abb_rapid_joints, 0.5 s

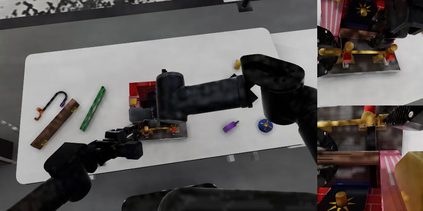R joints -73 -8 108 -81 -64 67 -12, 425 -23 48, 28 -3 -96, 95 -12 28, 19. L joints -18 54 -60 -111 -14 19 -22, 371 98 72, 38 -54 -75, -86 8 -50, 14. Camera 141 58 925, 35 -7 -93, -19 -98 0
T_ROB_R: MoveAbsJ [-73.3,-8.3,107.6,-81.1,-64.3,66.9,-11.6], vmax, fine, tool0;
T_ROB_R: g_MoveTo 19.3;
T_ROB_L: MoveAbsJ [-18.3,54.2,-60.5,-110.8,-13.6,19.0,-22.2], vmax, fine, tool0;
T_ROB_L: g_MoveTo 14.0;

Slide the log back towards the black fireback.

T_ROB_R: MoveAbsJ [-72.9,-8.3,107.9,-81.1,-64.3,66.7,-11.2], vmax, fine, tool0;
T_ROB_R: g_MoveTo 0.0;
T_ROB_L: MoveAbsJ [-18.1,53.8,-60.6,-111.4,-13.8,20.3,-22.0], vmax, fine, tool0;
T_ROB_L: g_MoveTo 27.0;
